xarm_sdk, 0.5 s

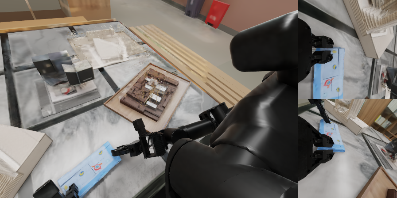R 291 266 29, 50 58 -64, 17 -79 -59, 9. L 251 513 22, 57 13 -81, 22 -98 0, 9. Camera 59 337 732, 46 -46 -75, -58 -80 13
right.set_servo_cartesian([291.1, 265.7, 28.7, -137.3, -29.5, -12.4])
right.set_gripper_position(96)
left.set_servo_cartesian([250.9, 512.6, 21.9, -179.8, -36.0, 12.4])
left.set_gripper_position(95)

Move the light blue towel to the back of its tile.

right.set_servo_cartesian([290.8, 269.0, 41.0, -137.5, -29.9, -11.9])
right.set_gripper_position(0)
left.set_servo_cartesian([247.0, 507.5, 31.4, -179.9, -34.8, 12.3])
left.set_gripper_position(0)
